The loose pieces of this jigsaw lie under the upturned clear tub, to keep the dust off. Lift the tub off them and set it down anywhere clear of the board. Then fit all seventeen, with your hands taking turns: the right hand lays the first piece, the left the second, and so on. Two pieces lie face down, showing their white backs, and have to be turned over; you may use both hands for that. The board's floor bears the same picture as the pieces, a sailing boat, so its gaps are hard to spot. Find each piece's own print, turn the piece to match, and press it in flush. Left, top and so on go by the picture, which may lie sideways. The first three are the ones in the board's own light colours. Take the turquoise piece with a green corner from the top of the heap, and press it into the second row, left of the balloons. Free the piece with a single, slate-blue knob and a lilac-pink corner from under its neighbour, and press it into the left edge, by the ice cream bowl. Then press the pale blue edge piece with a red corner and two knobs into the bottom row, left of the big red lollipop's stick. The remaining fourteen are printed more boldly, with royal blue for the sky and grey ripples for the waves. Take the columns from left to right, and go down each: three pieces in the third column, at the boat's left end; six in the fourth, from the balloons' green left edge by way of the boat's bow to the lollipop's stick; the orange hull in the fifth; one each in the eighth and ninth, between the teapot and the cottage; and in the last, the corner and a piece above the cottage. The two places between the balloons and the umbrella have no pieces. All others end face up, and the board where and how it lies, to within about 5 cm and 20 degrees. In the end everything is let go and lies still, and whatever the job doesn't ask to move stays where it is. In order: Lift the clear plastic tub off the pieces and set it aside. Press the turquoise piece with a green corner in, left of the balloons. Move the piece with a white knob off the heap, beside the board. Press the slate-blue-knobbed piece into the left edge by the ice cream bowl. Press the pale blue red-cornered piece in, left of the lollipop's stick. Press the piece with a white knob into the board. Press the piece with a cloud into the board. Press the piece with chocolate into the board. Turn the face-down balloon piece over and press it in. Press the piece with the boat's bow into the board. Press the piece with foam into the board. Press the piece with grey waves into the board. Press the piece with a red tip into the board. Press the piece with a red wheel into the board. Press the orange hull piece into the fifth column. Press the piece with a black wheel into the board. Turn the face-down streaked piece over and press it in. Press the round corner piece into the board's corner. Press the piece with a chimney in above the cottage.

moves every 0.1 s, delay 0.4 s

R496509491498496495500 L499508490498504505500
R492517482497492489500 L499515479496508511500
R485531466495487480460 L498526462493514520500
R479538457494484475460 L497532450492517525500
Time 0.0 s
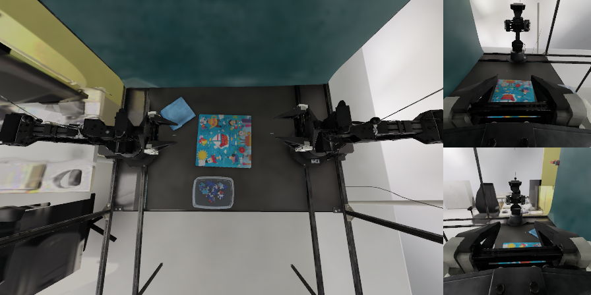C579 R544616290401487500500499600062 L457630289600503501502498400063

R477542450494484471460 L497535442493517529500
R476543448495486470478 L497537440495516531500
R476543448496489469491 L496532449502509526500
R484525466498494481500 L500520462506501516500
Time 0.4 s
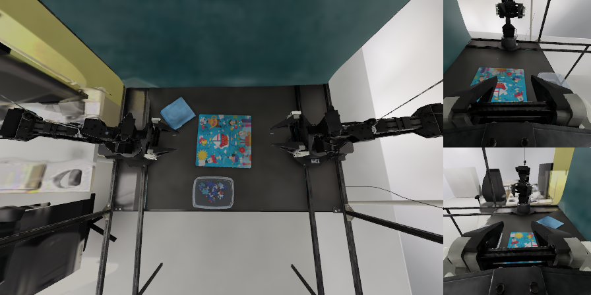C579 R542623284400500492492501600050 L457637283598517493495493400063

R484524466499495482500 L501522458512496515500
R487522471501498484500 L501528447515497518500
R490520473504501486500 L502516460512501511500
R488508481507504494500 L504502484506501502500
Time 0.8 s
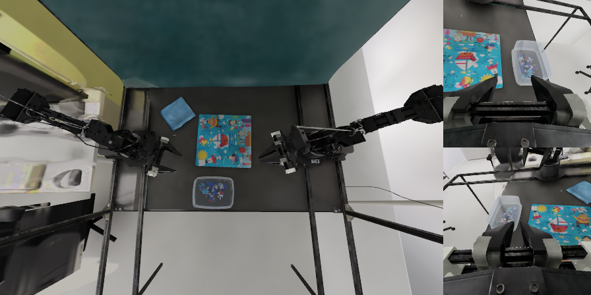C579 R534643264412539472476515596008 L454653262580553474485476404063

R481515471512509492500 L504508478504499507500
R476527459514508486500 L501523460508498514500
R476536450514505481500 L498533446511497518500
R476538452511506480500 L498535457508497512500
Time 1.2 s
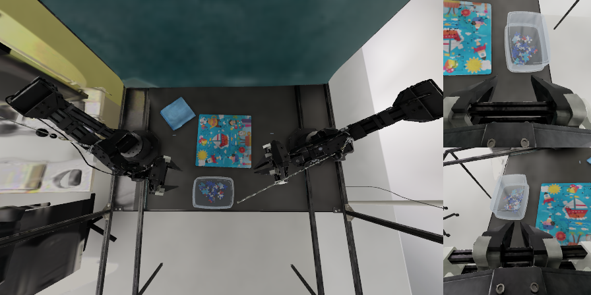C579 R531653255423557473481520596008 L453664247568572484491487401063

R476539453509509480500 L500533472505497507500
R482537465506507486500 L502524486
R488535475504505491500 L504516492
R493524488501503497500 L504504494499502497500
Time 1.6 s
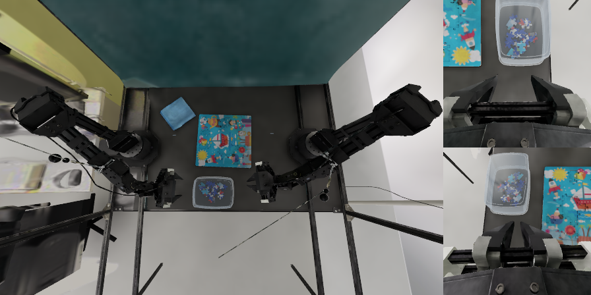C579 R525664243433573488491508599008 L453673237556582494496495400063

R494515494 L503498496499502497500
R495502496498501503500 L501495498
R496496498498500503500 L500495499
R497491499 L500495500
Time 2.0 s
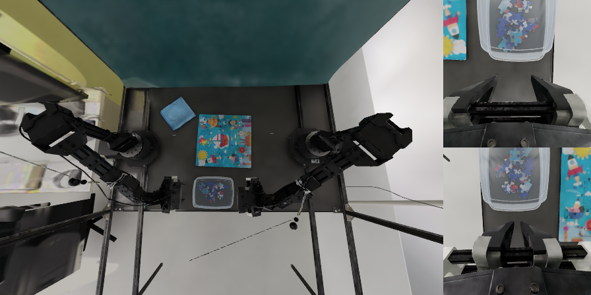C579 R520681230449586502499498600008 L452685231550587501500501400063

R498491499 L500494500
R499492500 L500495500
R499492500 L500495500
R499493500 L501496500
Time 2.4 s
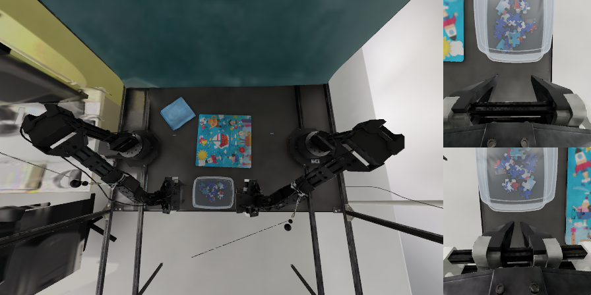C579 R519687229450587502501498600008 L453686230551586500499500400063

R499492500 L500498500
R499494500
R499496500
hold
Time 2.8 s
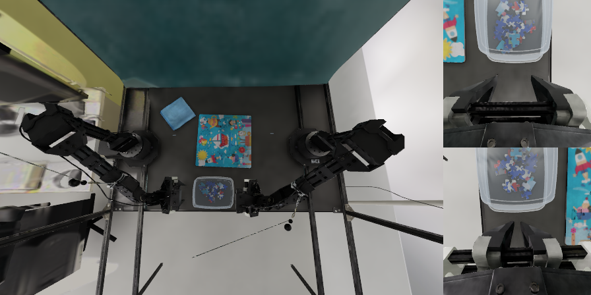C579 R518687229450586502501498600008 L453685230552586499498500400063

hold
hold
R501504502 L504504501
R502507504499501500500 L508508502
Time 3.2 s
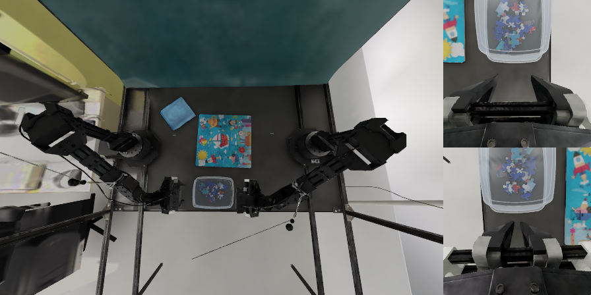C579 R518685229449586502501499600008 L453685230552586499498500400063

R498516504 L510518503
R494523502 L511526504
R491525503 L512525504
R489524504 L512521503
R489517504 L513513503
R487509503 L514507503
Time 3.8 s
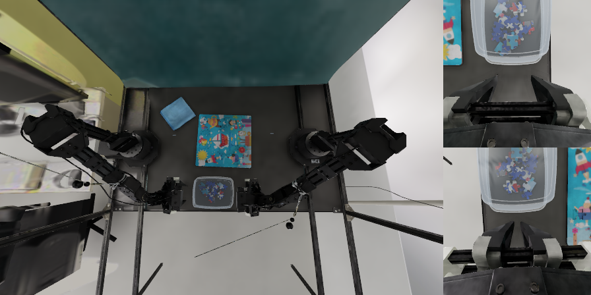C579 R519686229448585500501500600008 L454687230552585498497499400063

R485504501 L516502501
R483502500 L518500499
R485503501 L517500499
R486503501 L516499499
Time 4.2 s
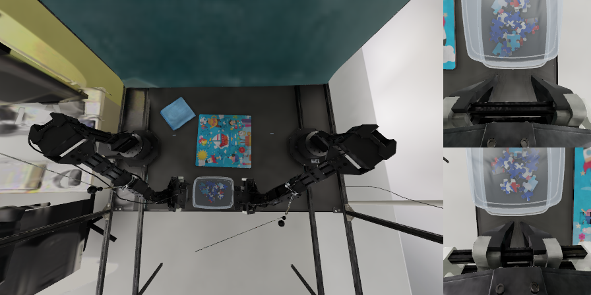C579 R516693230448586501501500600008 L457694231552586499497500400063

R490503500 L511499500
R491502502 L510498500
R492496502 L510493501
R492491502 L510488501
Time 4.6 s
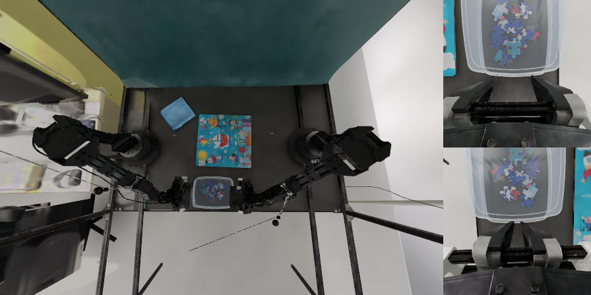C579 R512694230448586501501500600008 L461695231552586499497500400063

R492482503 L511479501
R492473502 L510471500
R491466502 L510466499498498498500
R491465502 L510465499498498498500
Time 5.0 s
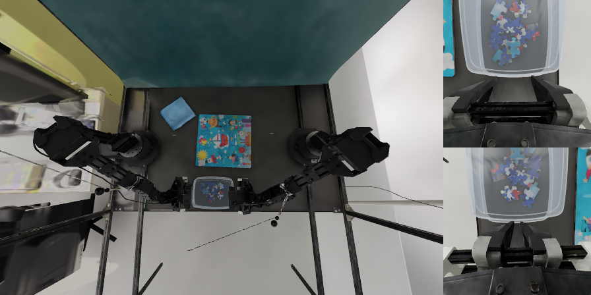C579 R512694229449586501501499600008 L461695230550586499497501400063

R490470501498501502500 L510470499498498498500
R490475501498501502500 L509475499497498498500
R490482502498501503500 L509483499497498498500
R490487502499501503500 L509488500498498498500
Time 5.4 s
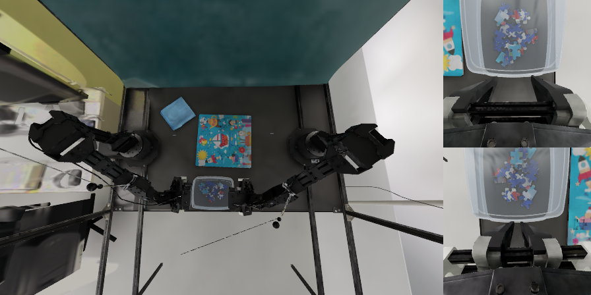C579 R512689229450587502500498600008 L461689231550587500497502400063

R490489501499501502500 L510490500498499498500
R490491502 L510491500498499498500
R491491501498501502500 L510491499498499498500
R491492502499501503500 L510492500498498498500
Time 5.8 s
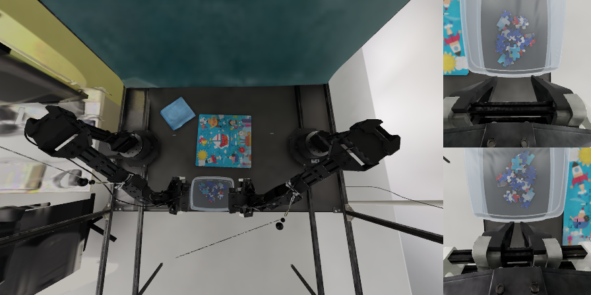C579 R512683229451587501500499600008 L461683230550587500497501400063

R491492502499501503500 L509492500
R491493502 L509494501
R491493502 L509493501
R491493502 L509494501
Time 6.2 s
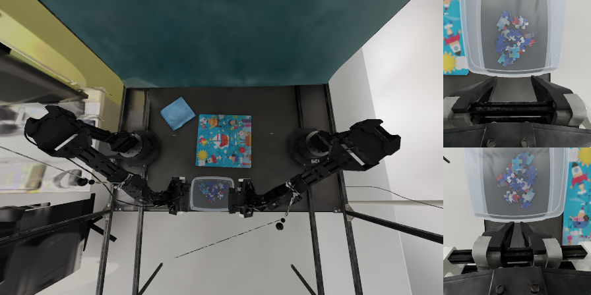C579 R512682229451587501501499600008 L461683230550587499497501400063

R491493502 L509494501
R491493502 L508494501
R491493502 L509494501
R491493502 L509494501
R491493502 L508494501
R491493502 L508494501
R491493502 L508494501
R499493503 L517494502
R507493503 L525494503
R522494505 L540495506499500498500
R533497509501502501500 L550498509499501498500
R541498510501503501500 L559497511499502498500
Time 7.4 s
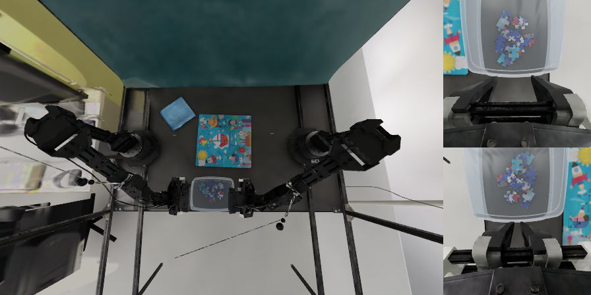C579 R512682229451587501501499600008 L461682230550587499497501400063

R545500509501504501500 L563497512499502498500
R547501510502505501500 L565496512499503498500
R548501510503506501500 L566495512498503498500
R547503510503506500500 L566495513497504497500
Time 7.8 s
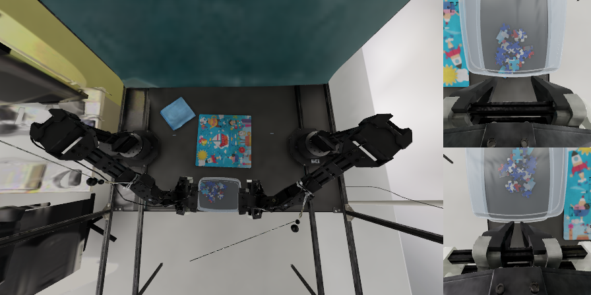C579 R522680228450586500502501600008 L471682230550587498495501400063

R547503509503507500500 L566494513497504497500
R547505510504507500500 L566492512497504497500
R548505511505507500500 L567491512496504496500
R547505511505507500500 L566490512496504496500
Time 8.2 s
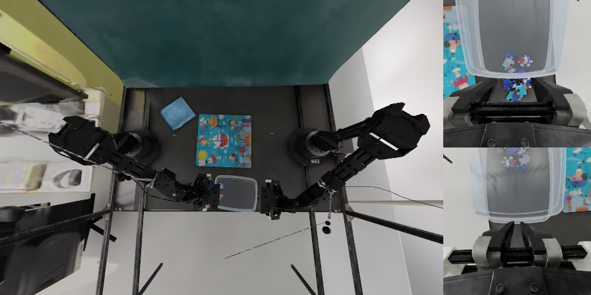C579 R538679228449586502508503600008 L488683233548587496489502401063

R547506512505507500500 L565490512496503496500
R546508513506506500500 L565489511497503496500
R546509514506506501500 L564490510497502496500
R541514515506505501500 L559494509496501496500
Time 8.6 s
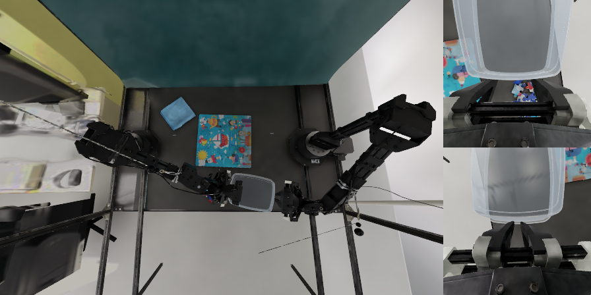C579 R559678227449586504516504599008 L510684237547588491479501402063

R537519515506504501500 L554497507496500496500
R527525515507503501500 L543503506497499496500
R518530515507502501500 L535508505497499495500
R510531515507501501500 L525509504497499495500
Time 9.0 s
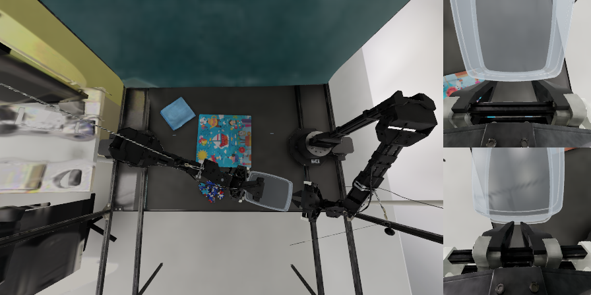C579 R576678227450586507522505597008 L527686240546588489474501403063

R505530515507501502500 L520508503497498496500
R501525514507501502500 L517502502497498496500
R499521514507500502500 L515499502497498496500
R499517514507501502500 L510497503497498496500
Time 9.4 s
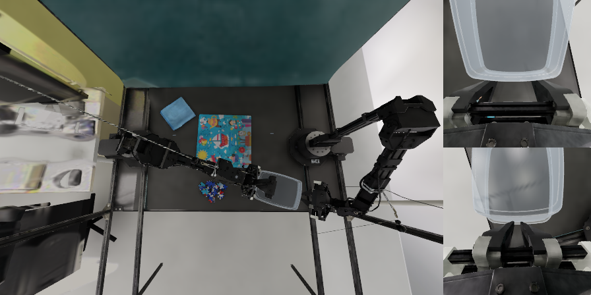C579 R589684228451587507525506597008 L541692241546588487472500404063

R499514514507501502500 L505495505497498496500
R503512513507501503500 L500493506497498496500
R506510512507501502500 L495491507497498496500
R512502510507500501500 L491479505498499497500
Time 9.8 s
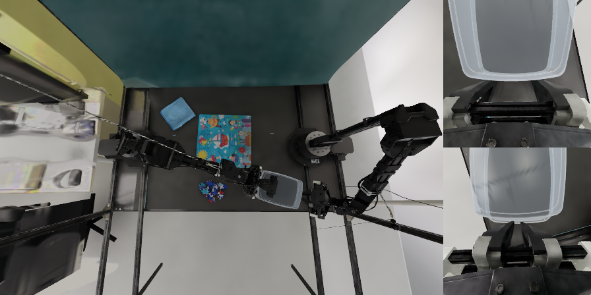C579 R592690227451587507524506597008 L543697241546588487472500404063

R515494508506499501500 L489469501498500497500
R513480505505499501500 L491456497498500497500
R511469504504499501500 L492448496498500497500
R507469505504500500500 L495449496
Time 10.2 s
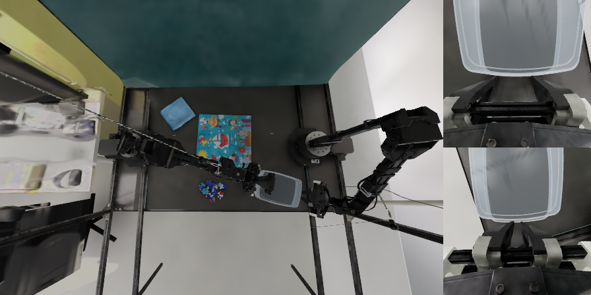C579 R593691228450586510526504596008 L542700244547587487473500404063

R505473505504500500500 L496454495
R503486506504500500500 L499467494
R502497505504500500500 L501473493498500497500
R503503505504500500500 L501479493498500497500
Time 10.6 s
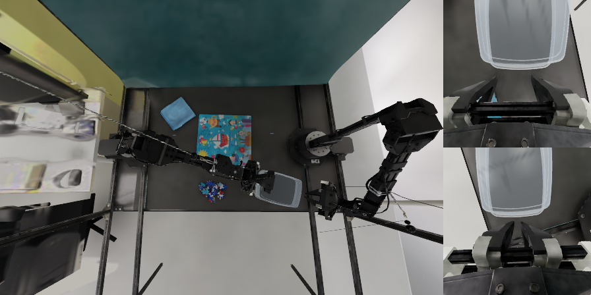C579 R596684228449586511526503597008 L540691246548587487474500404063

R503505505504500500500 L501480493497501497500
R503505504503499501500 L501481493497501497500
R502504504503499501500 L501481492497501497500
R502504504503499501500 L501485495498500497500
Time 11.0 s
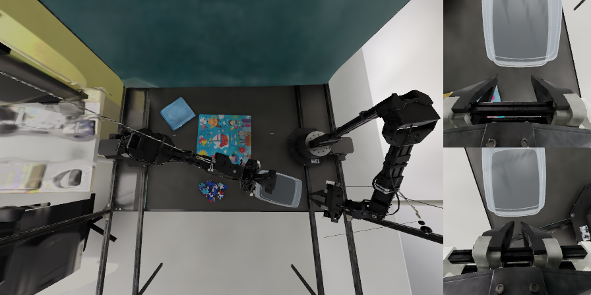C579 R596676229450586511526503596008 L539685246547587488474500403063

R501504504503500500500 L501490496
R500503503 L500496497
R500502502 L500499497
R500501502 L500499497
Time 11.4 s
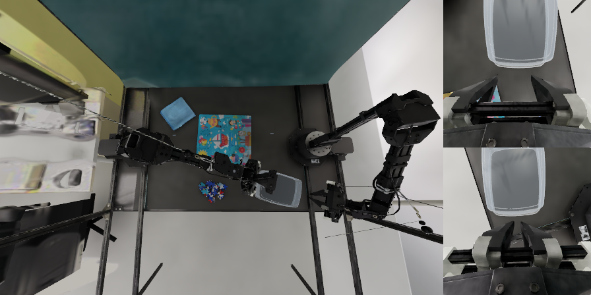C579 R597676229449586511526502597008 L539681246548587486474499403063

R500501502
hold
hold
hold
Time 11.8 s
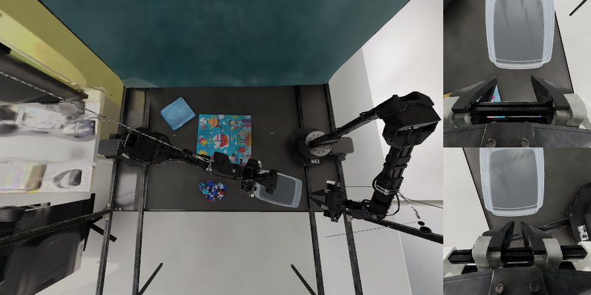C579 R597677229449585513526501597008 L540680245549586486474499403063

hold
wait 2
R489500500500502497500 L488501507501500503500
R477500500499504494500 L477501513502499505500
R456500500496508490530 L457503525503498509472
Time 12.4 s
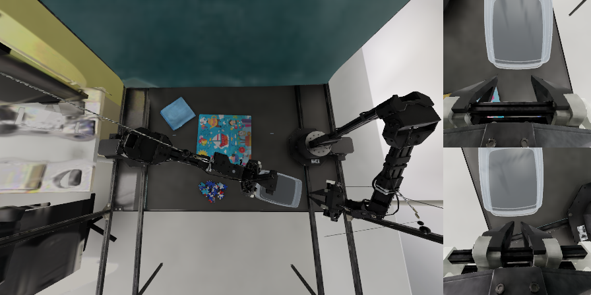C579 R597677230450585513526500597008 L539680245549586485474499404063

R442500500494510487530 L443507534504497513472
R433499499491510486519 L434508542504495515484
R430497497488509487500 L431510547504494516500
R429497495486506489500 L429511548504494517500
R427497495486504491500 L427513546504494518500
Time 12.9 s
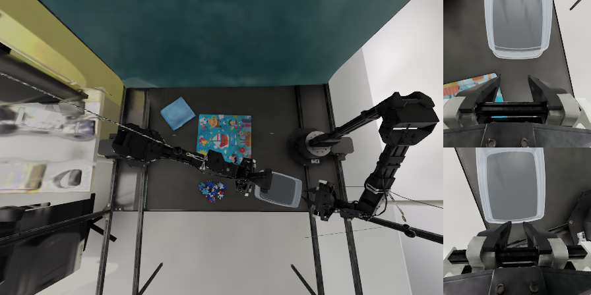C579 R588678231458589516530497595026 L530677247545588487474499403044

R427498494487502493500 L427513545504493518500
R426499494487500495500 L426514544503492518500
R425500495489498497500 L427514543503492518500
R424500496491498498500 L427515542502491518500
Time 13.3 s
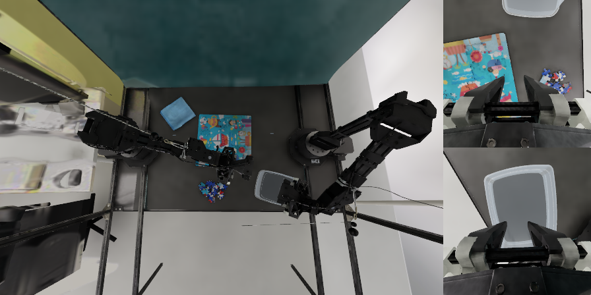C579 R564679232476597509536501593037 L508676261532595492480499402035

R424501496494497499500 L436515537502491517500
R424501496496495499500 L444515532501492516500
R424502496498494499500 L456515523501494513500
R424502497499493500500 L466514518501495511500
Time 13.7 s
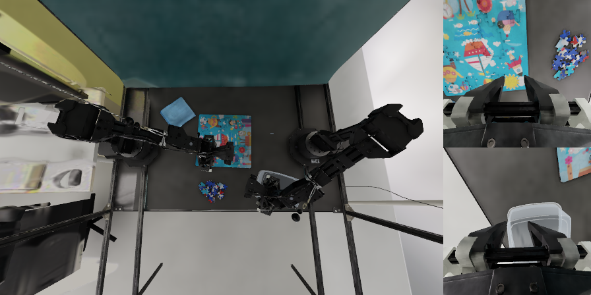C579 R543681231484599498534507594037 L487675273519598496486499401035

R423502498500492500500 L477514511501497509500
R424501499501491500500 L485515507500498508500
R425500499501491500500 L490515505500498507500
R426498499501491501500 L491515505500499506500
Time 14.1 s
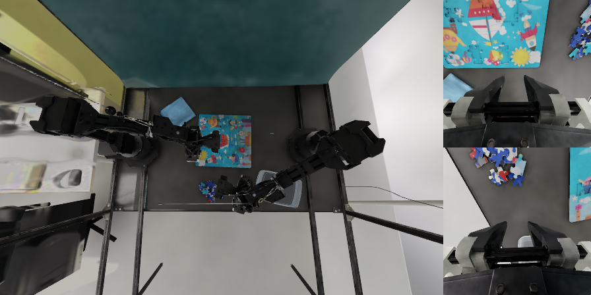C579 R515685231490599495527508596037 L469675283506600498496499400035

R441504500500493501500 L490515505501499507500
R455507500499495501500 L491515505500499506500
R473507499499497502500 L493513503500499505500
R485504498498499503500 L495509502500499504500
